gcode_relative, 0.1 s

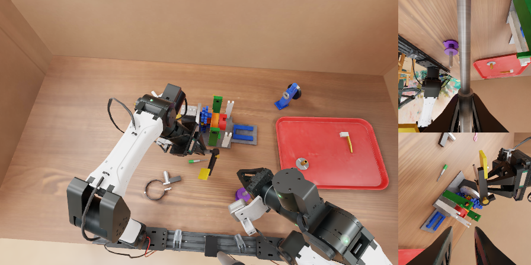R 177 -60 275, 52 54 -66, 38 54 75, 25. L 262 54 206, -17 -66 -73, 97 -26 2, 15. Camera 36 57 868, 40 1 -92, 7 -100 2

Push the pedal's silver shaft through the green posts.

T1 G91 G1 X-1.7 Y1.4 Z1.5 A-1.2 B-0.5 C0.4 S25.3
T2 G91 G1 X-2.0 Y-6.8 Z2.4 A-0.7 B0.3 C0.3 S0.0
